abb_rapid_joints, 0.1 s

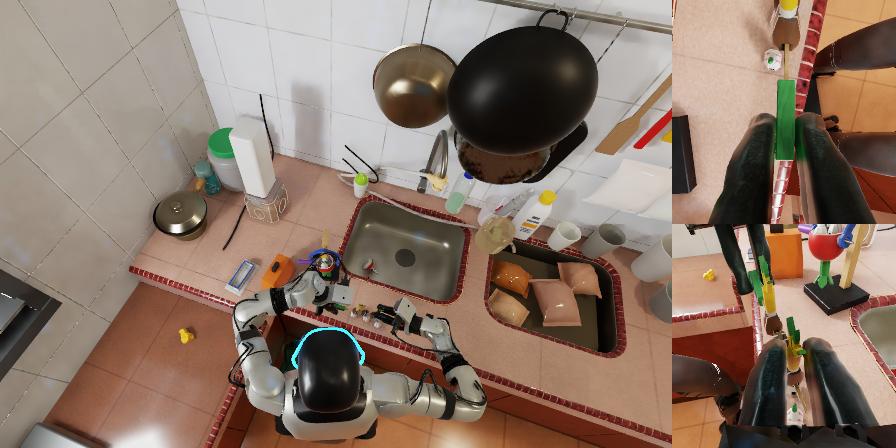R joints 12 -74 7 -14 59 -5 47, 235 -148 120, 45 83 -32, 87 -49 -5, 9. L joints -82 34 -62 -9 -29 62 -61, 259 -19 104, -4 -39 -92, -98 18 -4, 10. Camera -105 -2 1131, 54 -2 -84, -1 -100 2
T_ROB_R: MoveAbsJ [12.2,-74.3,6.8,-13.9,59.1,-4.8,47.0], vmax, fine, tool0;
T_ROB_R: g_MoveTo 9.3;
T_ROB_L: MoveAbsJ [-81.6,33.9,-61.8,-8.8,-29.3,62.0,-60.7], vmax, fine, tool0;
T_ROB_L: g_MoveTo 10.3;

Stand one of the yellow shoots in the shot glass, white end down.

T_ROB_R: MoveAbsJ [16.1,-77.8,2.2,-15.0,63.0,-5.0,47.7], vmax, fine, tool0;
T_ROB_R: g_MoveTo 7.2;
T_ROB_L: MoveAbsJ [-81.6,33.9,-61.8,-8.8,-29.3,62.1,-60.7], vmax, fine, tool0;
T_ROB_L: g_MoveTo 0.0;
